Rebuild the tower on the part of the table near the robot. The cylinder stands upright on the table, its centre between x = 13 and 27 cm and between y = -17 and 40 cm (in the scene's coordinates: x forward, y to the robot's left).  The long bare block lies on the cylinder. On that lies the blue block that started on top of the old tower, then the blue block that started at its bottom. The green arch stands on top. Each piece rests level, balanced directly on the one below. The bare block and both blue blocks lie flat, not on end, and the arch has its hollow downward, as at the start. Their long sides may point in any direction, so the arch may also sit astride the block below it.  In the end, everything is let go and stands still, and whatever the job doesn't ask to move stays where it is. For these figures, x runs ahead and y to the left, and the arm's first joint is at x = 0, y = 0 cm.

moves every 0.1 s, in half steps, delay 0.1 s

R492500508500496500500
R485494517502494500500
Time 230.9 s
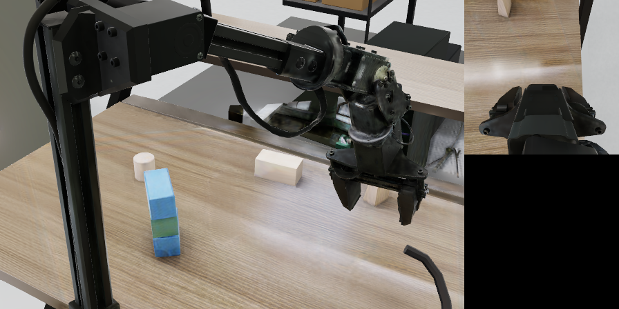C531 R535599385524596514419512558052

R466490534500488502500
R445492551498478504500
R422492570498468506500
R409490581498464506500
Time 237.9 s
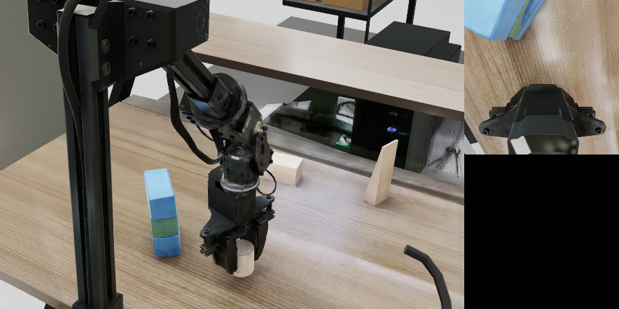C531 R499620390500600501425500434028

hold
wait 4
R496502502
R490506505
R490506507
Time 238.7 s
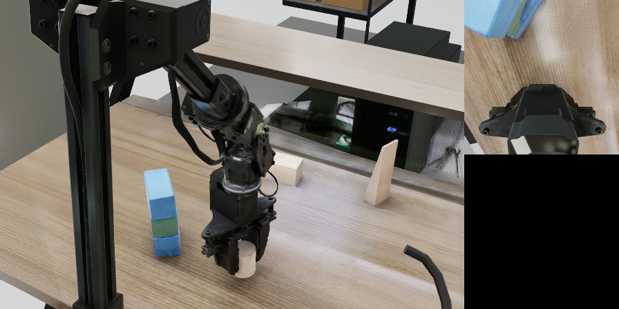C531 R500620390500600501425501434028

R492508504
R496510502
R496508502
R496510502
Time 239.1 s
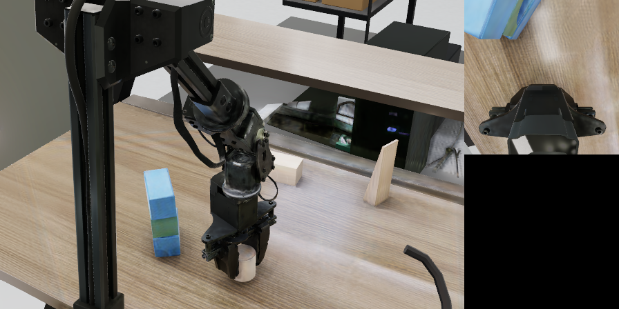C531 R500622390500600501424501435028

R496510502
R496510502
R500500500
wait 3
R498502502500500500524
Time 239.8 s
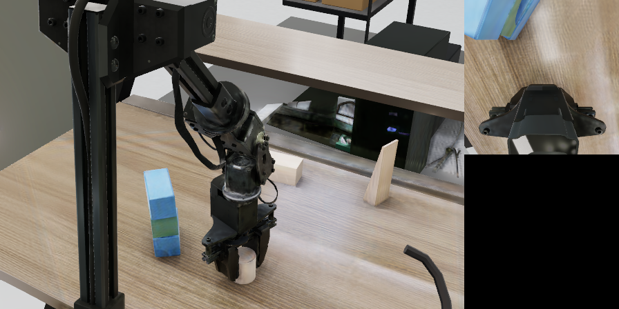C531 R500623391500600501424501435028

R498502500500500500524
R500500500500500500516
R500498502
R500486502
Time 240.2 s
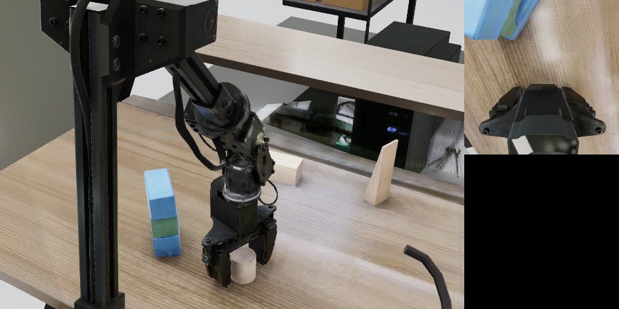C531 R500623390500600501424500435051

R500476500
R502448508
R505420516502496498500
R517412557506488496500
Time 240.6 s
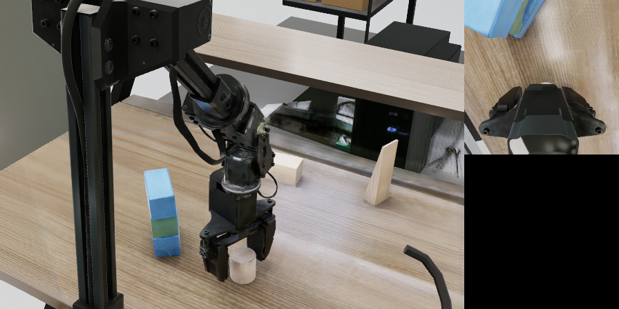C531 R499618390498600498424497435051

R525416590506480496500
R530436610504474496500
R530464614500472498500
R527488618498470498500
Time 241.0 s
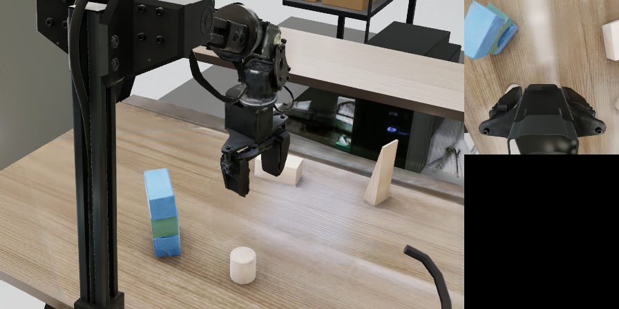C531 R506601411500600502435502424051

R527500620496470498500
R527522618496472500500
R528540616496474500500
R518566579496482500500
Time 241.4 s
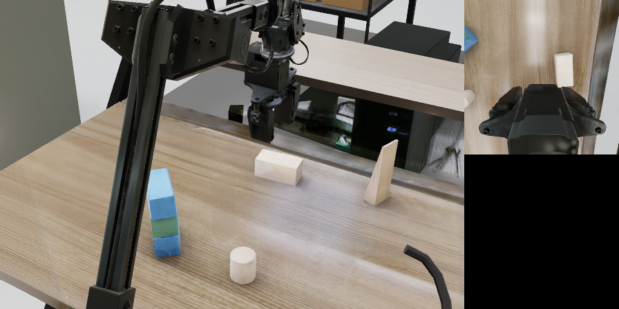C531 R513601435501600503451503413051

R509586549496488500500
R501566520496492500500
R500542508
R498514502
